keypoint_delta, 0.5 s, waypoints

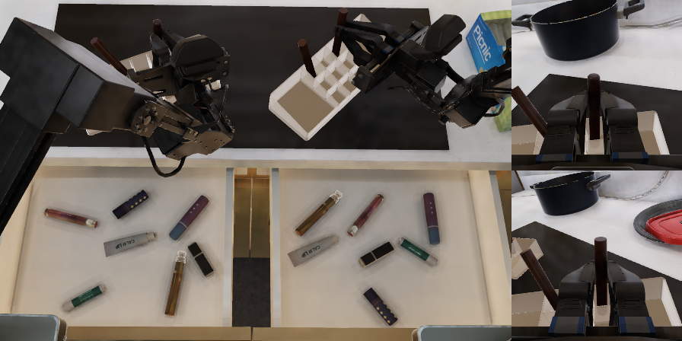R 153 727 554, -72 6 69, 69 15 71, 12. L -136 720 529, -42 15 90, 90 17 39, 13. Camera 810, 2 92 39, 100 -2 0

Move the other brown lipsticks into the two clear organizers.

R500500500489497489510502511 L499501501514503505487498493
